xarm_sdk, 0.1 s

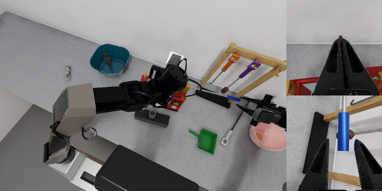R 490 -273 212, 37 78 -51, 72 11 69, 33. L 465 44 306, 95 9 -30, 7 -99 -8, 4. Camera 128 4 727, 38 18 -91, 42 -91 0
right.set_servo_cartesian([489.8, -273.4, 211.6, 126.4, -31.1, 133.5])
right.set_gripper_position(281)
left.set_servo_cartesian([464.6, 43.6, 305.6, -165.1, -72.0, -10.1])
left.set_gripper_position(32)

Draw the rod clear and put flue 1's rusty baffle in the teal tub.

right.set_servo_cartesian([480.0, -280.9, 233.2, 124.6, -35.2, 129.4])
right.set_gripper_position(287)
left.set_servo_cartesian([474.6, 83.0, 306.8, -158.0, -72.5, -17.4])
left.set_gripper_position(0)
